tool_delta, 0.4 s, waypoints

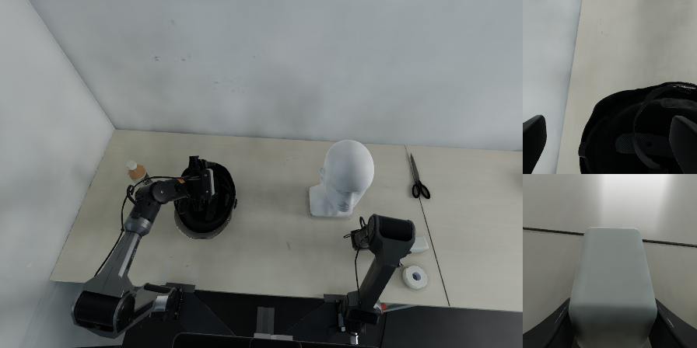R 542 981 293, 90 44 6, 8 -2 -100, 50. L -144 739 426, 50 64 58, 5 64 -76, 88. Camera 1012, 1 86 52, 100 -2 0

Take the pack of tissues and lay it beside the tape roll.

R497496505500501500458 L500500500500500500501
